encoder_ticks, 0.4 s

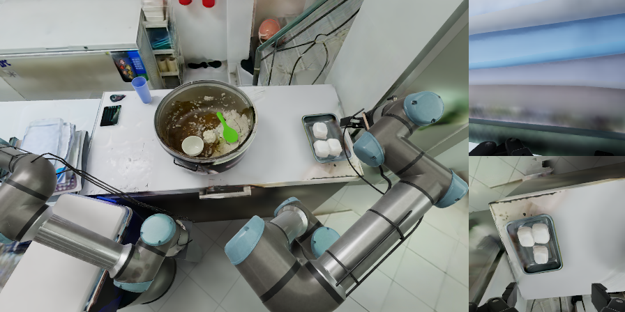R joints 45 -127 110 -94 -71 -41, 372 -366 431, 47 -1 -88, 1 100 0, 87. L joints 162 -35 52 -114 -113 -32, 238 1120 66, 40 -3 -92, -89 -22 -39, 67. Camera -141 33 1090, 47 2 -88, 8 -100 2
2558,608,3296,976,1242,1583,87,3891,1651,2642,754,762,1686,67

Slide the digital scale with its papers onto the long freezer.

2558,608,3296,976,1242,1583,87,3855,1566,2790,686,754,1654,66
